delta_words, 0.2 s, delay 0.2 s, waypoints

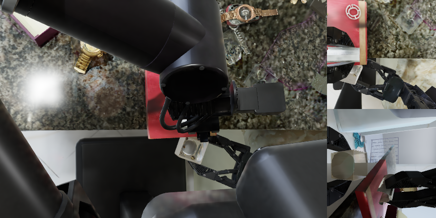R 242 730 -41, -91 22 35, 36 0 93, 57. L 229 639 25, 34 93 -11, 2 -13 -99, 32. Camera 693, 22 97 8, 98 -22 0

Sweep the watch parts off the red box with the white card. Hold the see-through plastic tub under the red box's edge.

R right 11 down 1 near 1 tipaway 0 close 42 L right 5 up 2 away 107 tipaway 1 ccw 1 close 32
